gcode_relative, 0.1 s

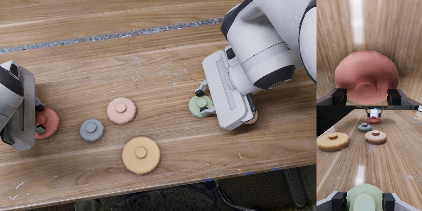R 486 -151 33, 0 74 -67, 100 0 0, 41. L 508 261 36, -1 -38 -93, 100 0 -1, 47. Camera 83 34 797, 47 -8 -88, -17 -99 0

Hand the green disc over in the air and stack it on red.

T1 G91 G1 X-0.3 Y0.0 Z1.2 A0.0 B0.0 C0.0 S33.9
T2 G91 G1 X-0.2 Y-0.5 Z7.4 A0.0 B0.0 C0.0 S46.2
